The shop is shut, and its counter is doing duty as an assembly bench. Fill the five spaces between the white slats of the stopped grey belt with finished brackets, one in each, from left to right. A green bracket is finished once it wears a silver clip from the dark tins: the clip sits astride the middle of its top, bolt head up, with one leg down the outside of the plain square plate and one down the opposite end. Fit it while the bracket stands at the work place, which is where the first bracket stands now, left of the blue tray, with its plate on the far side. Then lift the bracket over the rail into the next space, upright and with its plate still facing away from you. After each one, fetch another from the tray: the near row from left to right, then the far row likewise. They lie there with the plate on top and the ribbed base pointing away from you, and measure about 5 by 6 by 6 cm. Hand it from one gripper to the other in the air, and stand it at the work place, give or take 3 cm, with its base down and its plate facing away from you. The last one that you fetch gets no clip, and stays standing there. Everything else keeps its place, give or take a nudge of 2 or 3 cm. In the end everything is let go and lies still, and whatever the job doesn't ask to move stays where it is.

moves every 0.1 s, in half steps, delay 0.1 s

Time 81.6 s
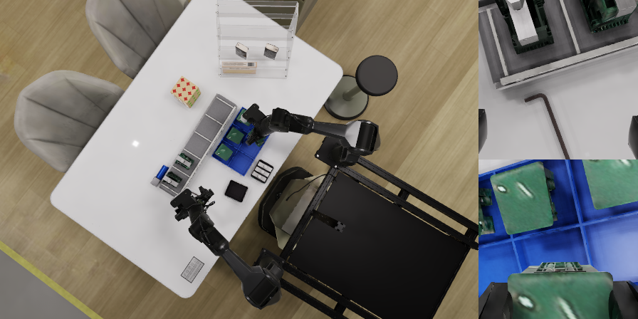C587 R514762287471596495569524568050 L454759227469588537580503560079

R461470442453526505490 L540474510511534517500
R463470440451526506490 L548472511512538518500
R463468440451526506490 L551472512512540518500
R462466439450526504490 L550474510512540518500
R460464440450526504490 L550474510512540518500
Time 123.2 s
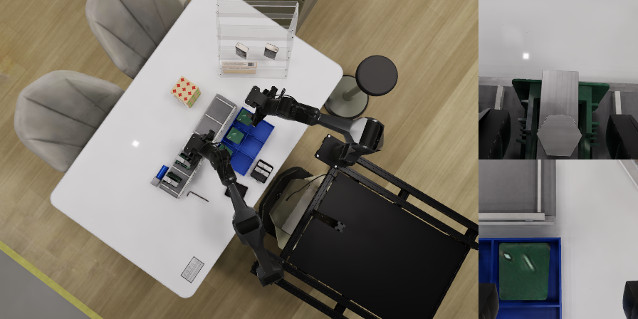C587 R514757314460588527551498586069 L452781281445576534554501584057

L498478508510502501500
L500478507507500500500
L499478506507500500500
L516454499509502499500
L536430493510502501500
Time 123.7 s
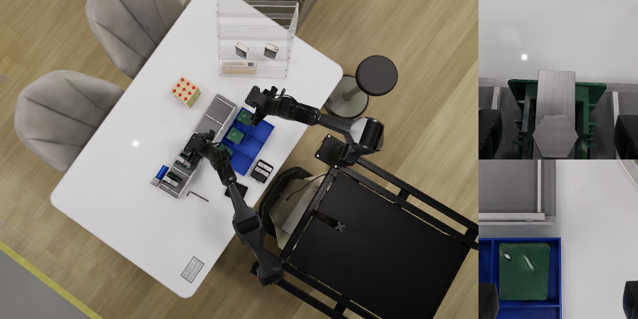C587 R514757314460588527551498586069 L452782281445576535554500584062

L534434494510502501500
R488510479498502497500 L541428485507502500500
R480522458496502493500 L547432474503500498500
R479522457494502492500 L541444471
R471516445496504493500 L524452456502504496500
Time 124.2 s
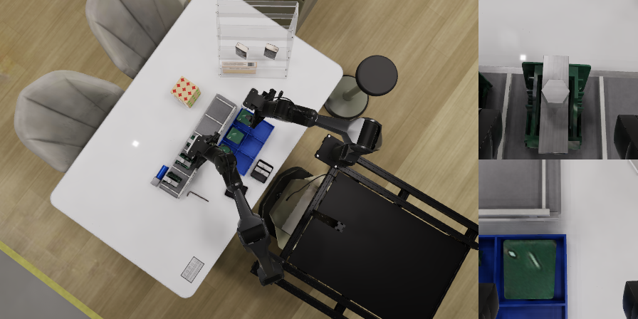C587 R512760311462589526551497586069 L459771277445576536555500584062

R461512437497504495500 L508462440501510494500
R461510437497506495500 L500470435500512493500
R460510433497506495500 L490476430500514493517
R460510433497506495500 L486480428499516491517
R459510431497506495500 L485486426499518491509
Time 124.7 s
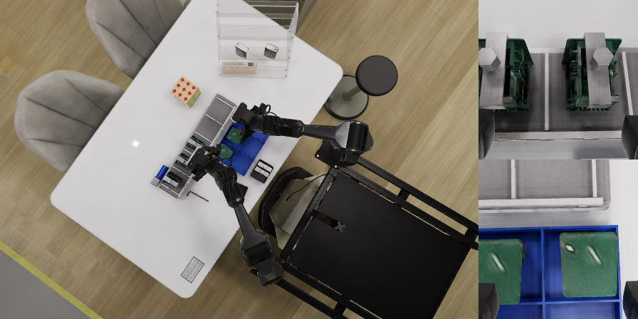C587 R504765299466591524553498585069 L460764263450579536559501580074

R459508431497506495500 L486488425501518490500
R461508430497508495500 L488490427501518490500
R462506432497508495500 L488492427500518488500
R464504435497508495500 L488492431500518488500
R469500442497506495500 L491494439500516488500
